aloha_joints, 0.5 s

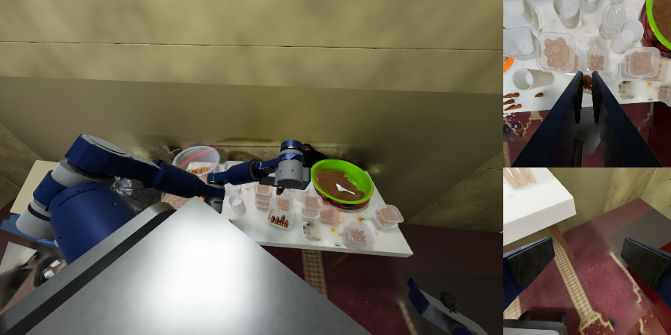R joints -102 78 101 -102 24 46 -13, 569 -378 24, 72 3 -69, 3 -100 -2, 86. L joints -122 -96 149 -108 -6 129 -89, 491 206 228, 29 16 -94, 48 -88 0, 10. Torso joints 644. Base. Head 39 45. Camera 103 37 768, 55 44 -71, 62 -79 -1
[-2.134, -1.674, 2.603, -1.890, -0.111, 2.250, -1.553, 0.11, -1.778, 1.367, 1.755, -1.778, 0.412, 0.810, -0.223, 1.00, 0.644, 0.000, 0.000, 0.000, 0.673, 0.783]

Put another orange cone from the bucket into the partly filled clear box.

[-1.946, -1.665, 2.626, -1.733, 0.061, 1.991, -1.511, 0.07, -1.778, 1.367, 1.755, -1.778, 0.412, 0.810, -0.223, 1.00, 0.644, 0.000, 0.000, -0.001, 0.670, 0.782]
